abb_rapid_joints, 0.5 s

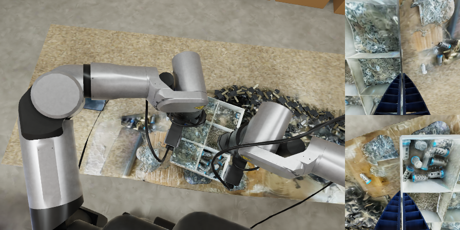R joints -118 -55 96 -112 77 -68 -9, 351 -75 94, 8 1 -100, 3 100 1, 3. L joints -113 55 -95 -96 -69 -74 29, 387 99 97, 1 0 -100, 1 100 0, 3. Camera 129 62 845, 34 10 -94, 33 -94 2
T_ROB_R: MoveAbsJ [-117.9,-55.2,95.9,-111.6,76.5,-68.1,-9.4], vmax, fine, tool0;
T_ROB_R: g_MoveTo 2.8;
T_ROB_L: MoveAbsJ [-112.9,54.8,-95.4,-95.9,-69.4,-73.5,29.2], vmax, fine, tool0;
T_ROB_L: g_MoveTo 3.0;

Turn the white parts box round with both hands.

T_ROB_R: MoveAbsJ [-118.0,-53.0,93.5,-114.5,77.6,-71.0,9.6], vmax, fine, tool0;
T_ROB_R: g_MoveTo 0.0;
T_ROB_L: MoveAbsJ [-113.1,51.3,-97.2,-88.4,-66.9,-73.9,47.1], vmax, fine, tool0;
T_ROB_L: g_MoveTo 0.0;
